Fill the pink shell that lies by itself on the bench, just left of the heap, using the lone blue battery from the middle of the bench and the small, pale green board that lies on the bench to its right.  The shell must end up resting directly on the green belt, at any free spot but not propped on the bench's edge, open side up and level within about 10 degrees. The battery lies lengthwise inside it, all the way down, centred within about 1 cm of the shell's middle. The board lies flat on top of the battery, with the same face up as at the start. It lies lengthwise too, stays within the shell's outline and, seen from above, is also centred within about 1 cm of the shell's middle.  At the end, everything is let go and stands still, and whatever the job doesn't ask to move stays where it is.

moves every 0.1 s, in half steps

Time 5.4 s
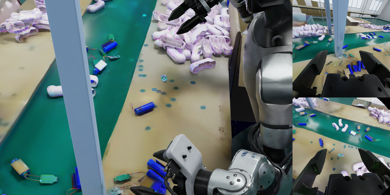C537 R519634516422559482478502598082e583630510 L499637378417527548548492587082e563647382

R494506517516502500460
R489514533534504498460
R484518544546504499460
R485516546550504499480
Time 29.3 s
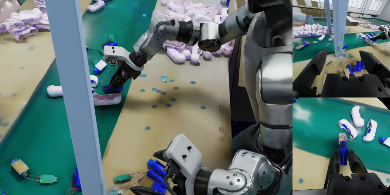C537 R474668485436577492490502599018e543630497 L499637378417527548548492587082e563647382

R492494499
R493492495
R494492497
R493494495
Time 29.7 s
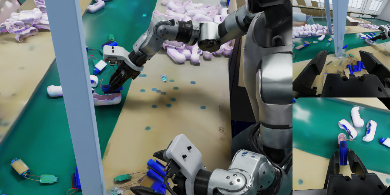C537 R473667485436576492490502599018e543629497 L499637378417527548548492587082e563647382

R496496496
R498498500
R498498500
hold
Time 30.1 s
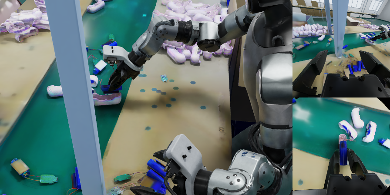C537 R473667485435576492489501599018e543629496 L499637378417527548548492587082e563647382

R492510499
R488520499
R484526500
R486522499
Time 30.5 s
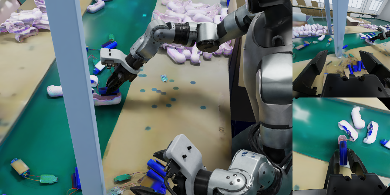C537 R471670485435576493490501599018e541629495 L499637378417527548548492587082e563647382

R490520499
R492516499
R492514499
R490512499
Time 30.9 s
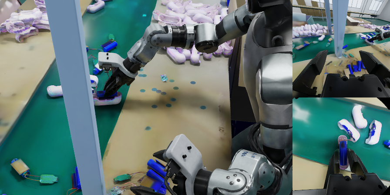C537 R469673485435576493490501599018e540629494 L499637378417527548548492587082e563647382

R490514499
R494510497
R498506498
hold
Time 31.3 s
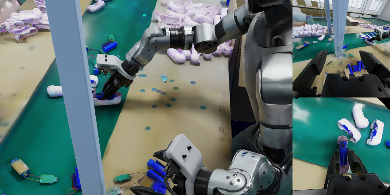C537 R468674485435576493490500600018e539628493 L499637378417527548548492587082e563647382

hold
hold
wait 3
R500500500502500500514
R500500500502500500507
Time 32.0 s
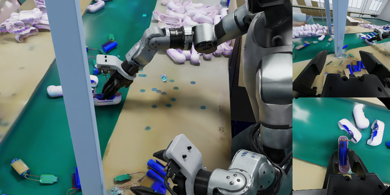C537 R468674484435576493490500599023e539628493 L499637378417527548548492587082e563647382

hold
hold
hold
hold
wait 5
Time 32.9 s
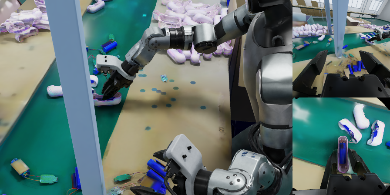C537 R468674484435576493489500599025e540629492 L499637378417527548548492587082e563647382

R508484503505514508511
R517466508509528513511
R525460509514534521507
R525458509517532526500
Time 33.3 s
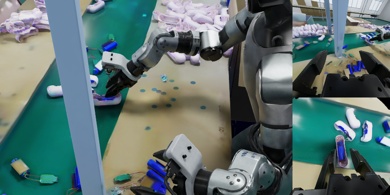C537 R471670485430571509504492600035e545634491 L499637378417527548548492587082e563647382

R527464511519528532500
R526466513522526534500
R524466516522524540500
R525468511520520540500
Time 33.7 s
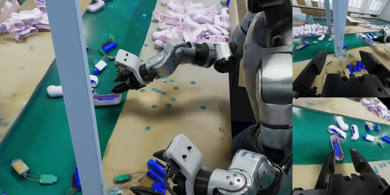C537 R477667487421554528521482596035e554642488 L499637378417527548548492587082e563647382

R532472513518520542500
R533470511517518545500
R537472510513516547500
R542472514511512547500
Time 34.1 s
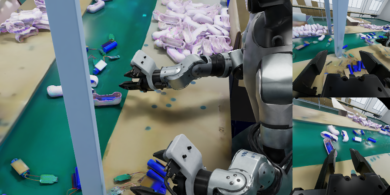C537 R483663490414531541537480591035e566646486 L499637378417527548548492587082e563647382

R550472517503510548500
R559478522495510547500
R566484531482508540500
R570488535473506535500
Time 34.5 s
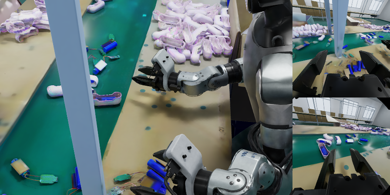C537 R493661495412511547546494588035e578647486 L499637378417527548548492587082e563647382

R549490525478504522500
R543494526471506511500
R546504531462506500500
R552512537457512490500
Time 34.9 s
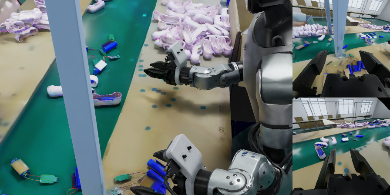C537 R501659501414513549550513586035e586645487 L499637378417527548548492587082e563647382

R544516532456516482500
R535518527461520476500
R533522523467522471500
R528526519472524467500
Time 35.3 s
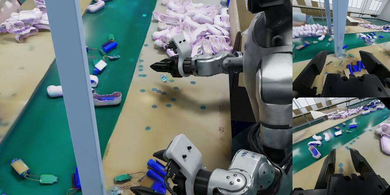C537 R506661506423534554563523575035e588645487 L499637378417527548548492587082e563647382

R524528516474526466500
R521530512478528464500
R523532512482530464500
R523532510486532463500
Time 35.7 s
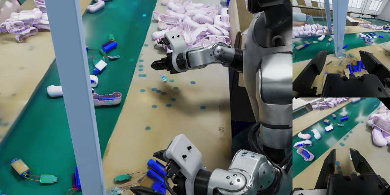C537 R507663509441552562578518560035e580647486 L499637378417527548548492587082e563647382

R523534510490534463500
R525538511492536463500
R527536511494536466500
R525532507498524476500
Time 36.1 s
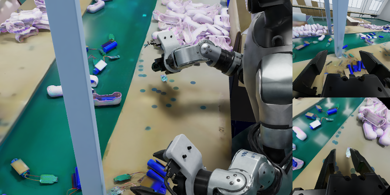C537 R509666511464563569591506542035e570648481 L499637378417527548548492587082e563647382

R521528506498518484500e489504467
R519522506501516490500e494504466
R519520508501516492500
R517518510503514492500
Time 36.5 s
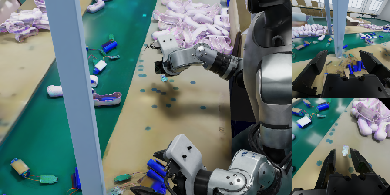C537 R512669512475565572595501532035e568648477 L499637378417527548548492587082e563647382

R515518505501514494500
R510514501501510494500e496500482 Le500500500
R510514501502508496500e496500480
R508510501
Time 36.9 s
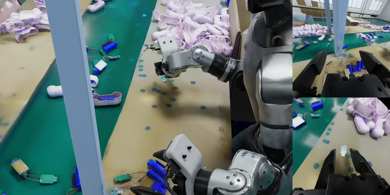C537 R513671513481565574597500525035e567648475 L499637378417527548548492587082e563647382

R506508499
R504506496
R501506494
R501506494
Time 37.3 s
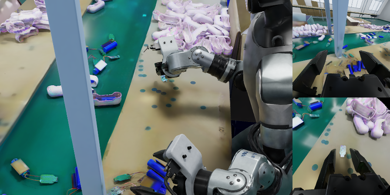C537 R513671513481564574597499525035e567648474 L499637378417527548548492587082e563647382

R501506494
R502504496
R504504498
R502502498
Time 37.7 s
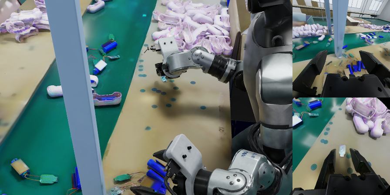C537 R514672513482565574597499525035e567648474 L499637378417527548548492587082e563647382

hold
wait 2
R498500500e496500504
R494502501500506502500e493498513
R492506501498512502500e489498525
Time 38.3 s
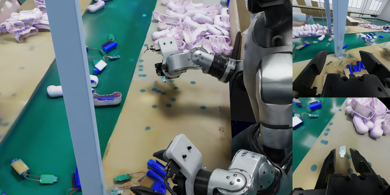C537 R513671514483564575597499523035e567648475 L499637378417527548548492587082e563647382

R496512500496518502500e485496532
R502518500496520500500e487494530
R504516498496516500500e490496521
R504510498496510500500e495498511
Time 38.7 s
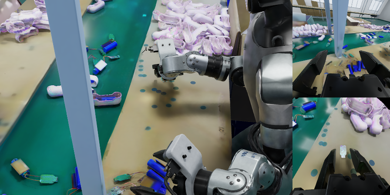C537 R513673514490564576599499514035e565647480 L499637378417527548548492587082e563647382

R502506498
hold
hold
hold
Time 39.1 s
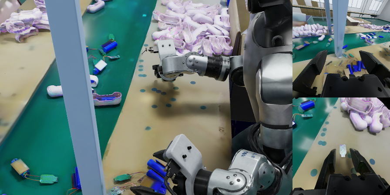C537 R513674514491564576599500513035e565647480 L499637378417527548548492587082e563647382

hold
hold
hold
R500506502
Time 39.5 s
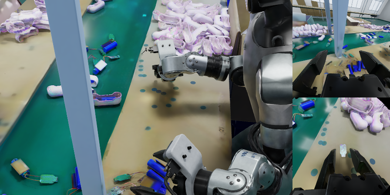C537 R513674513491565576599500512035e564647480 L499637378417527548548492587082e563647382

R500512502
R500516502
R502518502e501502476
R502518504e501504472
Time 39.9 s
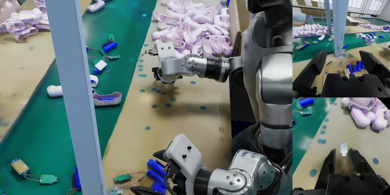C537 R513677513490566574599501513035e564647479 L499637378417527548548492587082e563647382

R507516509
R507510513506502497500
R505506506
R504506502
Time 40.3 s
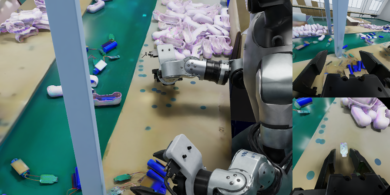C537 R513678514491565576599501512035e564648477 L499637378417527548548492587082e563647382

R504506500
R504506500
R504506500
R504506500
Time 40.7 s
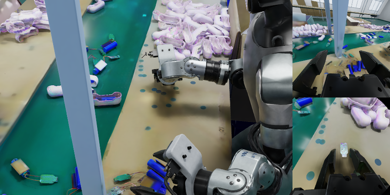C537 R513678514491564576599500512035e564648477 L499637378417527548548492587082e563647382

R504504500
R504504500
R504504500
R504504500
R504504500
R504504500
R504504500
R504504500500500498494
R504504500500500498494
R504504500500498498488
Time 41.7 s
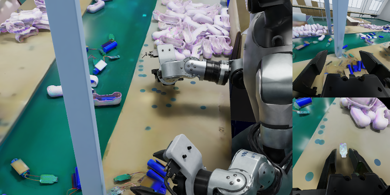C537 R514678514491564576599500511029e564648477 L499637378417527548548492587082e563647382

R502504498498498498488
R500504496498498498488
R500504496498498500488
R500502496498500500489
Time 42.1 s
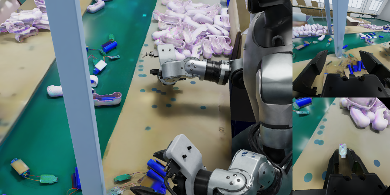C537 R514678515491564577599499512019e565648477 L499637378417527548548492587082e563647382

R500502496498500500490
R500502498498500500494
R500502498498500500494
R500502498498500500494
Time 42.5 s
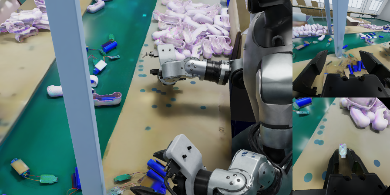C537 R514678515491564577599499512019e565648477 L499637378417527548548492587082e563647382

R500502498498500500504
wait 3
R500502496
hold
hold
R494484497498482500500
R487466495498466500500
R477456488498454500500
R463446488500454504500
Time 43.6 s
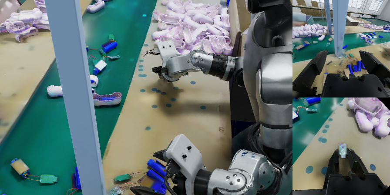C537 R513675514479566572595498530019e568648480 L499637378417527548548492587082e563647382

R454452485500454504500e495498515
R454460485500454504500e492496515
R452464487501454506500
R453466489503454506500
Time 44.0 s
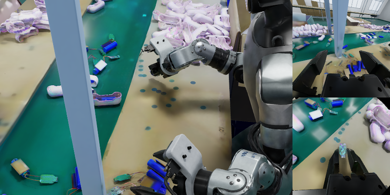C537 R505670511459567562583498556019e568647484 L499637378417527548548492587082e563647382

R450470481501454508500
R449472477499456508500
R447474469499456508500
R446476463501454508500
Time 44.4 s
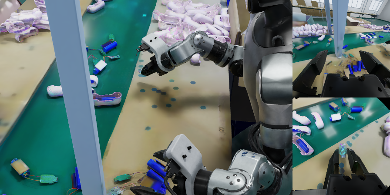C537 R497667506441566547564501577019e566645490 L499637378417527548548492587082e563647382

R447482459503454506500
R447484455503454506500
R445486453503456506500
R445488453504456504500
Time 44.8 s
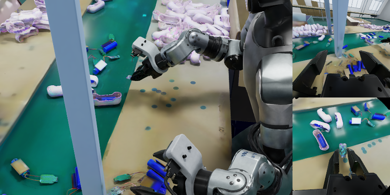C537 R489666496429565527538503592019e562642494 L499637378417527548548492587082e563647382

R445490457506458501500
R448488467506460501500
R464490484504474502500
R467492491506478501500
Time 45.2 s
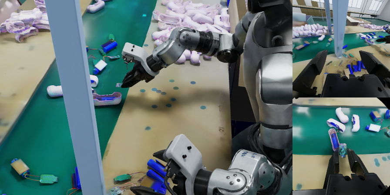C537 R482667489427567510515502599019e556638497 L499637378417527548548492587082e563647382

R465490490504478504500
R461488492507478505500
R470484499505486506500
R470482503503488508500
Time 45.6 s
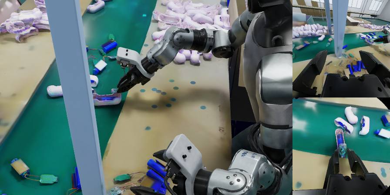C537 R479669485427569500501501600019e553636499 L499637378417527548548492587082e563647382

R470482505503490508500
R469484507503490510500
R469482507503492510500
R469480509505492510500
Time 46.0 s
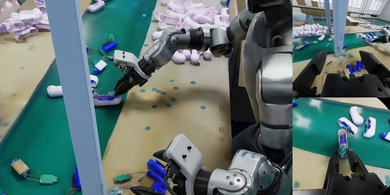C537 R477671484428569494493502600019e551634499 L499637378417527548548492587082e563647382

R469478507505492510500
R469478509503492510500
R475478513503496510500
R477474514503500510500
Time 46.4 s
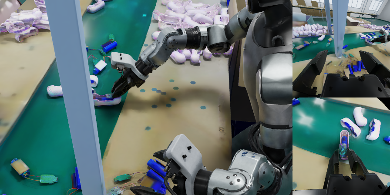C537 R475672483429569489488502599019e549633500 L499637378417527548548492587082e563647382

R479472514503504510500
R479472514503504510500
R479470514503504510500
R479470512503504510500
